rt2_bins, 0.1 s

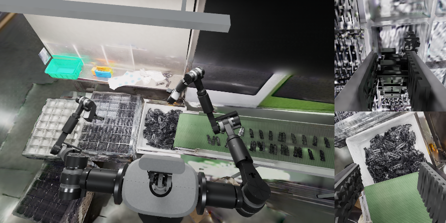R 563 4 587, 12 32 -94, 93 -36 0, 46. L 513 604 278, 5 -2 -100, 100 2 5, 22. Camera -97 -20 1582, 49 3 -87, 11 -99 2

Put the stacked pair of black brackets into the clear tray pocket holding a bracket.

0 135 107 109 125 132 106 110 128 128 128 128 128 128 255
